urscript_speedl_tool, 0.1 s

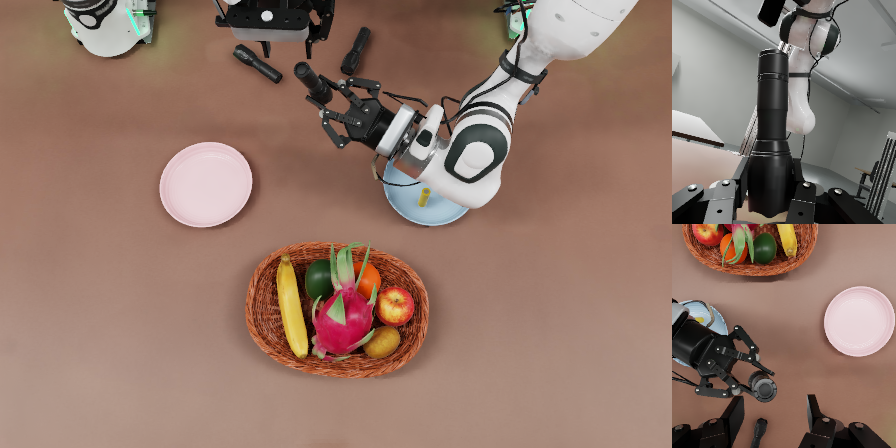R -81 635 492, 0 100 0, -100 0 5, 58. L -44 786 522, -85 -27 46, 53 -32 79, 38. Camera 1050, -2 94 33, 100 2 0

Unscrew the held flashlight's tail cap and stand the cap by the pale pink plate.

speedl(in_tool([0.000, 0.000, 0.000, 0.00, 0.00, 0.00]), a=5) # right
rq_move(89) # right
speedl(in_tool([0.022, -0.057, 0.028, 0.03, 0.13, 0.45]), a=5) # left
rq_move(255) # left
